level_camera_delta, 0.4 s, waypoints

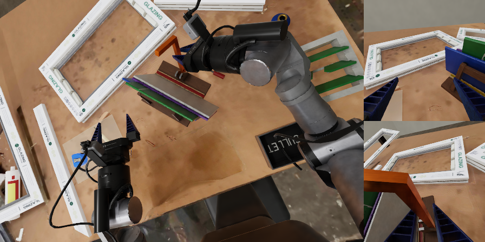R -133 538 260, -84 42 35, 50 33 80, 30. L -352 535 47, -26 25 93, 97 2 26, 103. Camera 692, -22 97 8, 98 22 0

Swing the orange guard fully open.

R529523549481523509499
